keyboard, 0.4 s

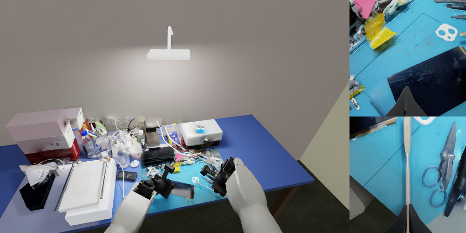R 193 772 460, -18 98 12, 55 0 83, 3. L -25 772 498, 47 67 58, 78 0 -63, 0. Base. Camera 807, 0 59 81, 100 1 0

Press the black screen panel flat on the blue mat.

R> a3 r12 w6 k2 q11 l5 x3 L> d1 f14
